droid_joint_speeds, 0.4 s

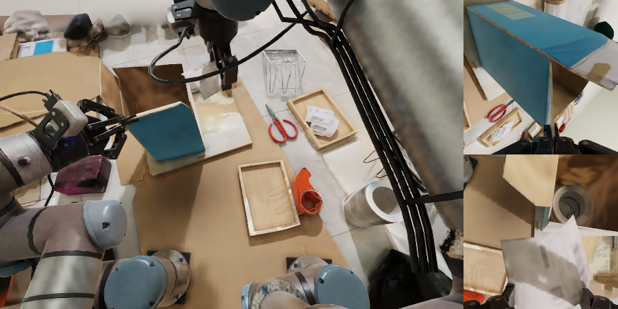R joints 105 -88 82 -85 -87 82, 455 52 377, 1 4 -100, 92 40 3, 72. L joints 99 -131 143 -155 -126 78, 335 246 365, 73 -49 -48, 65 28 70, 3. Camera 72 -1 760, 42 4 -91, 4 -100 -3

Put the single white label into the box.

[0.31, 0.37, -0.39, 0.01, 0.03, -0.88, 0.61, 0.00, 0.00, 0.00, 0.00, 0.00, 0.00, 1.00]
